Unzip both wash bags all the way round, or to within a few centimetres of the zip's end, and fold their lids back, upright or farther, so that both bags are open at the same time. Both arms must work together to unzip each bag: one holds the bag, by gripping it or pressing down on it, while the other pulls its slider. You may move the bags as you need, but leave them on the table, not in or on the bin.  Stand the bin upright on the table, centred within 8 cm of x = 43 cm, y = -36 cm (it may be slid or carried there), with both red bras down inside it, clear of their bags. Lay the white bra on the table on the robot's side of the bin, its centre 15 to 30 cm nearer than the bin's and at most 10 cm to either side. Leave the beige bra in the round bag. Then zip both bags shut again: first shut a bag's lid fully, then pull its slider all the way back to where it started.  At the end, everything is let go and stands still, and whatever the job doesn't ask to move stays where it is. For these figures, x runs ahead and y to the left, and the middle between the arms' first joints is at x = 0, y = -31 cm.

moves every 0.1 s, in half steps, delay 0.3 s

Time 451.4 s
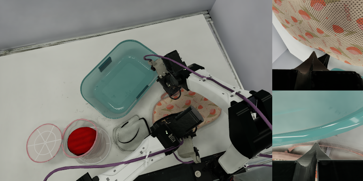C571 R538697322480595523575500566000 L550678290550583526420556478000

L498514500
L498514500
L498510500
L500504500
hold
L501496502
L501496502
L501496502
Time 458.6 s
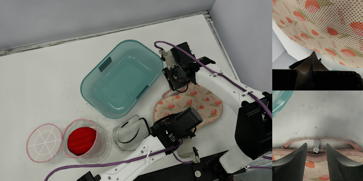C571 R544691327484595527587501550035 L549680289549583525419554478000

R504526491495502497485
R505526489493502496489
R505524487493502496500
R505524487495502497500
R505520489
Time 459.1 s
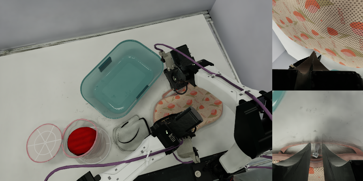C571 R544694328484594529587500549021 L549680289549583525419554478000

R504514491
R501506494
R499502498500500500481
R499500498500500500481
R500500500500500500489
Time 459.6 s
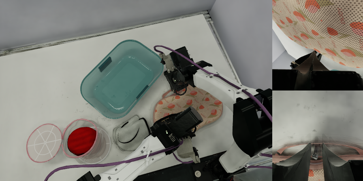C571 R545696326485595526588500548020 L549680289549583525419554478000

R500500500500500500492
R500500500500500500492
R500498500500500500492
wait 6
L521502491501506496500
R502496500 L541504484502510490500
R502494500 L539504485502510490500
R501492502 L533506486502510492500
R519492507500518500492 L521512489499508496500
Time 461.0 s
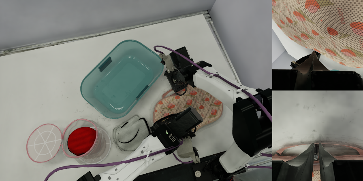C571 R545697326486595526588500548009 L550680289549583526419555478000

R538492514500536500492 L512514493499506498500
R566492517500560500492 L510516492
R587494516500576500492 L508516492
R599494507500586500492 L506516493
R600494495500588500492 L504516493
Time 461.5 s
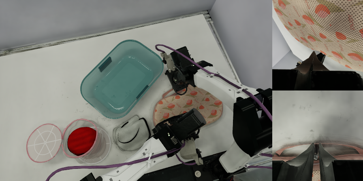C571 R546697326486595527589500545009 L553678288553581526421558481000

R602492481500590498492 L501512494
R600492472501592496492 L500508494
R597492461499592496492 L497504495
R594492454499592496492 L497504497
R589492442499592496492 L494504499
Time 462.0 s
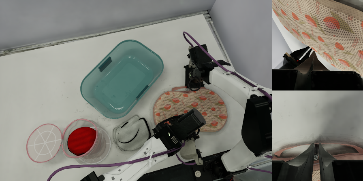C571 R562697329499596530600502498009 L554680288554580525421559482000

R586492431499592496492 L494504499
R576492420497594495492 L494504499
R571490415497594497492
R560490410497594497492
R553490404497592497492 L500496502
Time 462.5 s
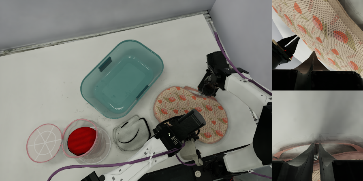C571 R580697321516595525581502442009 L555681287554581524421558482000

R538490398497592497492 L500496502
R531490396497592497492 L500496502
R518488395497592497492 L500496502
R510488395497594497492 L500496502
R500490401497590497492 L500496502
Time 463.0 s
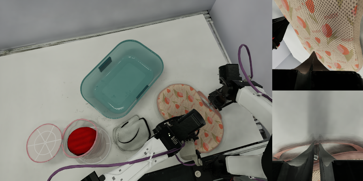C571 R589697306526596513539502408009 L554681287554581524421558482000

R493492405496584499492 L500496502
R490494419494570499492
R489494431494558499492 L500496502
R490492450492538498492 L500496502
R495494464492524498492 L500496500
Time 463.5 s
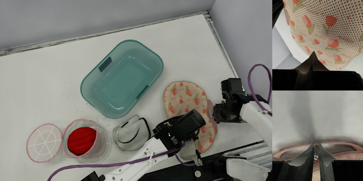C571 R590696290529596499488503401009 L554681287554581524421558482000

R497494472492512500492 L500512500
R498494477494506500492 L500528500
R498494477494502500492 L500546500
R498494477492500500492 L500562500
R497496479494500500492 L501572502
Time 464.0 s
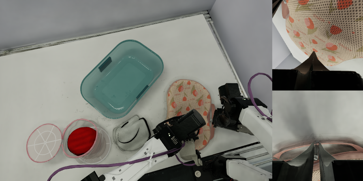C571 R589696286529595493469503405009 L554681287554581524421558482000

R498498485494500500492 L503580503
R498498491 L488592491494498509500
L472600479487498517500
R500500500 L448616462476496529500
R500502500 L422650443467496541500
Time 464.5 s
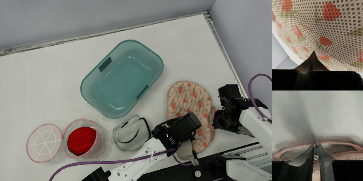C571 R589695283529595490467500406009 L554690287554581524421558482000

R498504500 L394680421455494555500
R498504500 L368708402446492565500
R498506500 L338732380437490577500
R500506500 L307758360427488591500
R500506500 L308756360427488591500
R500504500 L312750361428488589500
L312748363428488589500
L312748363428488589500
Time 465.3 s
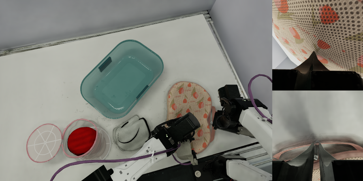C571 R589696283529595490467500406009 L554691287554580524421559482000

L312748363428488589500
L312748363428488589500
L312748363428488589500
L312748363428488589500
L312748361428488589500
L312748363428488587500
L312748363428488587500
L312748361428488587500
R502500517500490500492 L312748361428488589500
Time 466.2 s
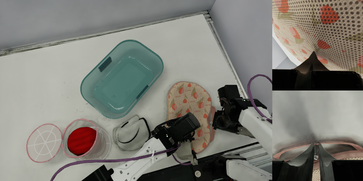C571 R589696283529595490467500406009 L554692287554581524421558482000

R504500532500482500492 L312748363428488587500
R508500556500466500492 L312748363428488587500
R511494577504454501492 L312746363428488587500
R513494596506444501492 L312746363428488587500
R516494609512440501492 L312746363428488587500
R517494620515442500492 L312746363428488587500
R517494628518446501492 L312746363428488587500
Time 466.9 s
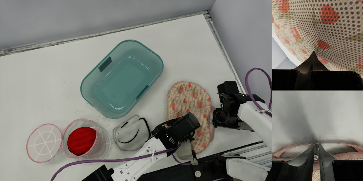C571 R589697285529595488480494402009 L554692287554581524421558482000

R514494638523448500492 L312746363428488587500
R512494648527450501492 L312746363428488587500
R506492656531450500492 L312746363428488587500
R502492663535452501492 L312746363428488587500
R492492669538448504492 L312746363428488587500
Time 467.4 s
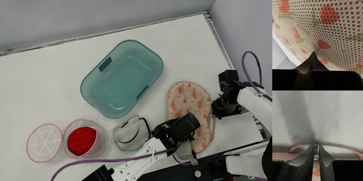C571 R590697294529595490515485402009 L554692287554581524421558482000

R483492673540446506492 L312746363428488587500
R472492675542442506492 L312746363428488587500
R460492673541440508492 L312746363428488587500
R441492667540438512492 L312746363428488587500
R429492659537436516492 L312746363428488587500
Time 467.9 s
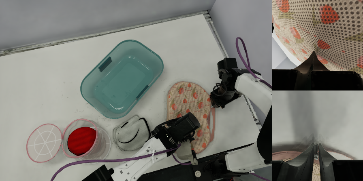C571 R592697306529595496546482413009 L554692287554581524421558482000

R414494645533434517492 L312746363428488587500
R405494631528432520492 L312746363428488587500
R397494612524430520492 L312746363428488587500
R395496597520428519492 L312746363428488587500
R392496582518426519492 L312746363428488587500
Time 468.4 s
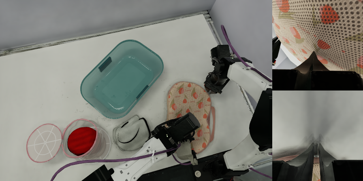C571 R587697324527596512576486436009 L554692287554581524421558482000

R390496569514426518492 L312746363428488587500
R389496554511424515492 L312746363428488587500
R391498540507422514492 L312746363428488587500
R394498529505422512492 L312746363428488587500
R398498519503420511492 L312746363428488587500
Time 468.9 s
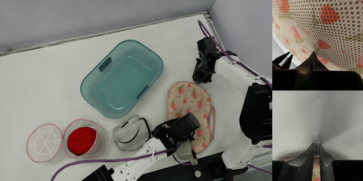C571 R573697336514596525595493471009 L554692287554581524421558482000

R401498510502420509492 L312746363428488587500
R404498503502418507492 L312746363428488587500
R410498489503416505492 L312746363428488587500
R417498479503416503492 L312746363428488587500
R424498464501416502492 L312746363428488587500
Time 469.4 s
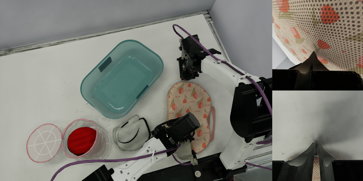C571 R556697339498596529599498513009 L554692287554581524421558482000

R432498458502416500492 L312746363428488587500
R441498448502416500492 L312746363428488587500
R447498441503416503492 L312746363428488587500
R452498438503420503492 L312746363428488587500
R457498435503426505492 L312746363428488587500
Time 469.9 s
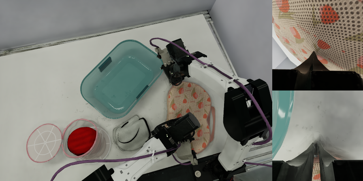C571 R542697333484596523583500556009 L554692287554581524421558482000

R469498445503440505492 L312746363428488587500
R475498452503452505492 L312746363428488587500
R481498468501468504492 L312746363428488587500
R483498469499478506492 L312746363428488587500
R483498469495484505492 L312746363428488587500
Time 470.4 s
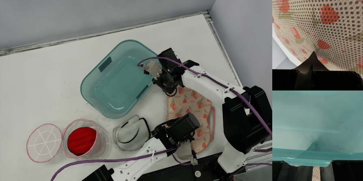C571 R535697323476596516553499585009 L554692287554581524421558482000

R483498469495488505492 L312746363428488587500
R483498469495488505492 L312746363428488587500
R483498469495490505492 L312746363428488587500
R485498471495492505492 L312746363428488587500
R485498471492494506492 L312746363428488587500
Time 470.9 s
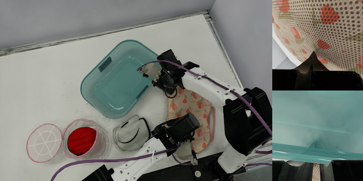C571 R535697323476595517546496588009 L554692287554581524421558482000

R486498474490496506492 L312746363428488587500
R486498474490496506492 L310746363428488587500
R486498474490496506492 L312746363430488588500
R486498474490496506492 L343698388440490573500
R488498474490496506492 L374650410452492558500
R488498474490496506492 L406604433464494544500
R489500477491498504492 L435562455476496531500
R496500483493502502492 L468516479486498515500
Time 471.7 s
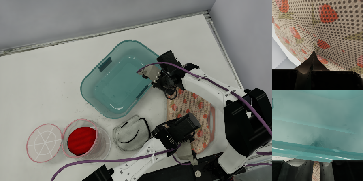C571 R534697323475595517544495590009 L554692287554581524421558482000

R504500493496504501492 L503470505500498500500
R508500502498510500492 L504438507
R511498513500516498492 L502408507
R512498528507520498492 L502414507
R513498538509524498492 L499432506
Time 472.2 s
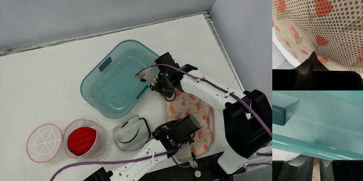C571 R531697319471595512539500592009 L553691285552582522419556482000

R513498545511526497492 L477444467504496483540
R514498549511528497492 L460444432506494468540
R515496553511528497492 L439432390511492447540
R516496558514530495492 L452408374517490426524
R517496564516530496492 L468394368521490410520
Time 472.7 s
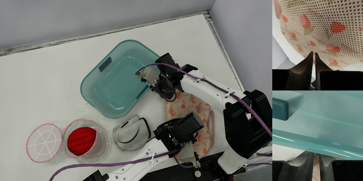C571 R531697316471595508545506589009 L551687283551583521419555481022

R518496568518530494492 L474392374522488405511
R517496572518530494492 L486422408520484414500
R518494577518528494492 L493452436515482423500
R515494578520526493492 L510480484511482441500
R515494580520524493492 L515500512507484456500
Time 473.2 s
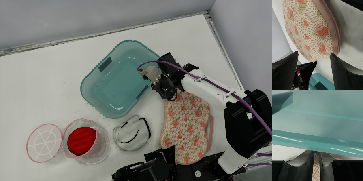C571 R532697316472596508554508584009 L534683253572564525438576484061

R511494579522520493492 L520506526504486468500
R509494577522516493492 L517504521504488476500
R509494577524514494492 L511492515503490480500
R509494577524512494492 L505486512502492484500
R509494577524512494492 L501486511499492487500
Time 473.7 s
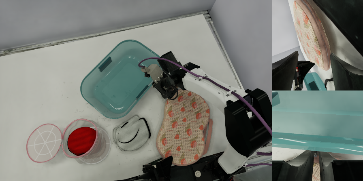C571 R533697316473596509561510579009 L534687247583546530456589486061

R509494568522510493492 L499488510499494489500
R505494555520506495492 L498494508498494491500
R500494539517504496492 L498496508498494493500
R499498527513500497492 L497500505497494495500
R499498520511500499492 L497502505
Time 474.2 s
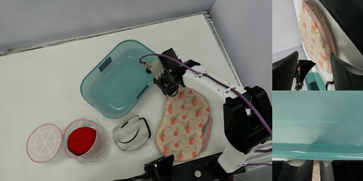C571 R535697321476596513564506576009 L535686248585541532461591487061

R497498514506498500492 L497502503
R496498507
R495500503
R496498501
R496498501
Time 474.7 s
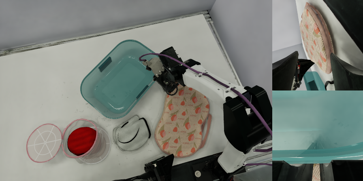C571 R535697325478596519566501575009 L535686249586539534464592485061

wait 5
L506504501
L512506503
L519508505
L527502509
L534490513
L533482517503502495500
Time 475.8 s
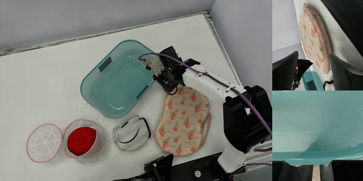C571 R535696326478595520566500575009 L535688249585540534463591484061

L530482518503500495500
L526486521
L520484518
L517478515
L514472510
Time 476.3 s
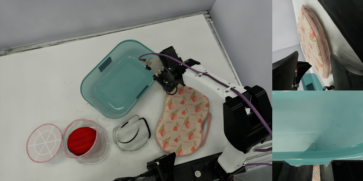C571 R535696326478595520565500576009 L538689250585540534463592484061

L516466508
L516458510
L518448511504500493500
L518444511504502491500
L518444509505502489500
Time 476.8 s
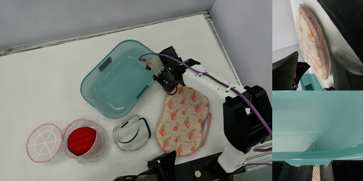C571 R535696326478595520565500576009 L538690252584543534461590483061

L519450507504502491500
L519454507504502491500
L519454507504502491500
L519452507505502489500
L517454504505502489500
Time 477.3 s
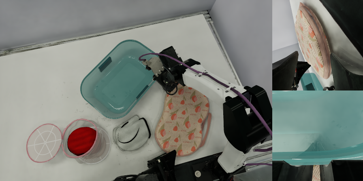C571 R535696326478595520565500576009 L538689252583543535460590482061

L512470503504502493500
L504490499
hold
L499506498
L498506500
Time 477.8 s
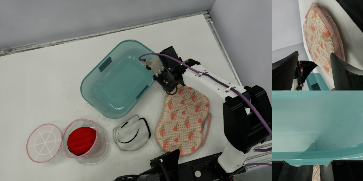C571 R535696326478595520565500576009 L540683253585538535465592484061

L498506500
L498506500
L498506500
L498506500
L498506500
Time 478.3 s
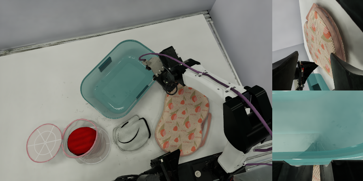C571 R535696326478595520565500576009 L541683253586538535465592485061

L498506500
L498506500
L498506500
L498506500
L498506500
L498506500
L498506500
L498506500
L498506483500504502500
L496508466500508502500
L495522462500508502500
L495534462500508502500
L502526478
L503524497500500498500
L502512509
L503502513501496496500
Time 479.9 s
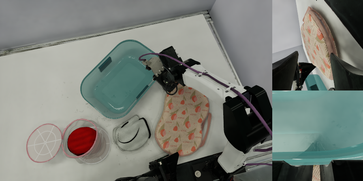C571 R535696326478595520565500576009 L539686250586540533463592485061

L504496517501496496500
L505494522501496496500
L506492518501496496500
L510490511
L511490505
